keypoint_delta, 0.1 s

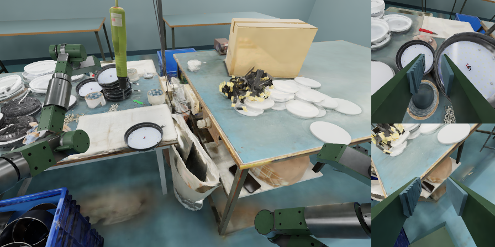R 416 409 319, 15 70 70, 86 26 -45, 41. L -467 367 834, -12 60 79, 96 -14 24, 26. Base. Head 0 40. Camera 522, 0 64 77, 100 0 0

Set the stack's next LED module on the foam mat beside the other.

R500500500504501498496499502 L506508504503500501494500500 B500500500
